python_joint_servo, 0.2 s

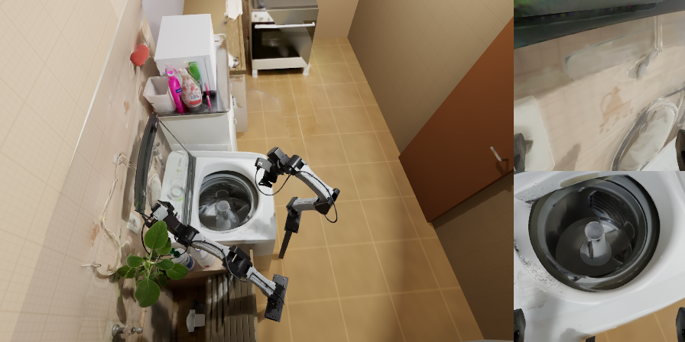R joints -21 56 80 -78 -13 -17, 213 -272 778, 61 0 -79, 1 -100 0, 97. L joints -13 133 121 10 7 0, 670 58 792, 94 -34 -3, -34 -94 1, 97. Camera 59 395 1939, 14 -50 -85, -96 -27 0
right.servo_j([-0.374, 0.980, 1.394, -1.358, -0.228, -0.304])
right.gripper.move(0.097)
left.servo_j([-0.222, 2.318, 2.103, 0.178, 0.131, -0.001])
left.gripper.move(0.097)

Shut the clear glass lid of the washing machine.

right.gripper.move(0.098)
left.servo_j([-0.206, 2.332, 2.112, 0.180, 0.233, 0.005])
left.gripper.move(0.084)
